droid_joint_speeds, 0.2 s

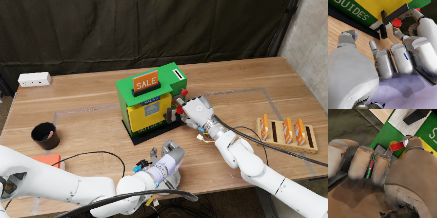R joints -45 -38 -41 -101 -69 -17 -9, 624 -85 126, 69 10 -72, -72 -5 -69, 29, tips -63 -141 230, -60 -181 231, -30 -142 132, -9 -145 129, 10 -152 121. L joints -34 41 146 -120 110 27 -34, 492 22 96, 95 19 -27, 19 -98 0, 31, tips -56 152 216, -56 195 217, -24 157 120, -4 160 116, 15 165 107. Camera 35 94 876, 62 -11 -77, -18 -98 0

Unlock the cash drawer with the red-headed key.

[0.12, -0.08, -0.21, -0.10, -0.60, -0.16, 0.34, 1.00, 0.000, 0.000, 0.000, 0.000, 0.000, 0.000, 0.000, 0.000, 0.000, 0.000, 0.000, 0.000, 0.000, 0.000, 0.000, 0.00, 0.00, 0.00, 0.00, 0.00, 0.00, 0.00, 0.68, 0.000, 0.000, 0.000, 0.000, 0.000, 0.000, 0.000, 0.000, 0.000, 0.000, 0.000, 0.000, 0.000, 0.000, 0.000]
